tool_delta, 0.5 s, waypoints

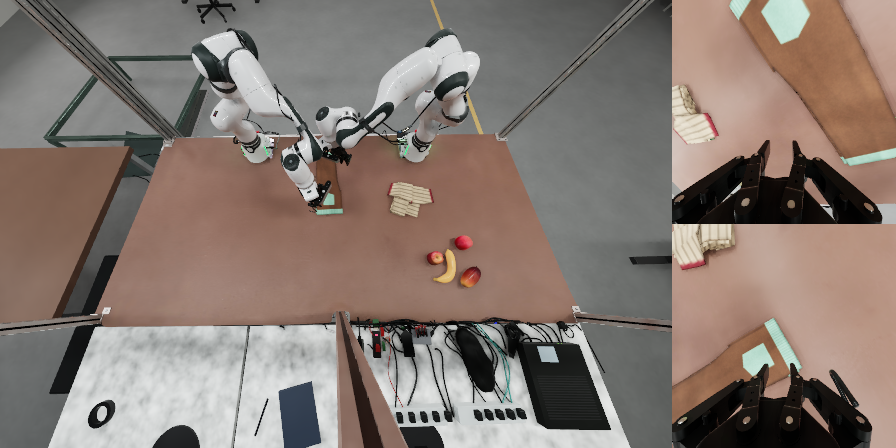R -80 930 473, 26 97 -1, -43 11 -90, 38. L 55 923 735, 32 95 5, -82 25 52, 39. Camera 1040, 0 94 35, 100 0 0

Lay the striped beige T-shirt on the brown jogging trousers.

R515510528494476457501 L483393526497508525499
